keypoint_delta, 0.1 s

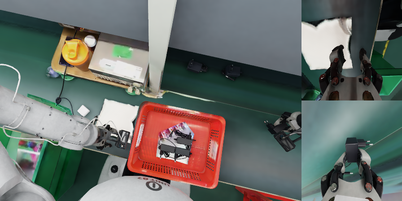R 550 830 44, -10 99 -9, -60 1 80, 30. L -175 874 -10, 29 95 -9, -25 -1 -97, 45. Camera 897, 0 98 18, 100 0 0

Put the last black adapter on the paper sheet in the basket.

R442464493481501521512500489 L501500502498501497500500506
